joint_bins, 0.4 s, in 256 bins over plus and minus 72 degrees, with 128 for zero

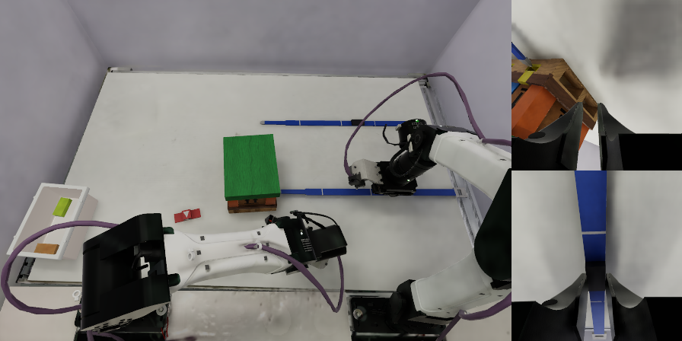R joints -6 101 61 -50 -5 -96, 297 -353 33, 1 10 -100, 100 1 1, 19. L joints -76 116 81 -49 -26 36, 187 -24 50, 45 2 -89, -85 33 -42, 14. Camera 9 3 706, 45 1 -89, 2 -100 -1

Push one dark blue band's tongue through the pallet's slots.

131 127 126 129 128 131 18 128 128 128 128 128 128 38
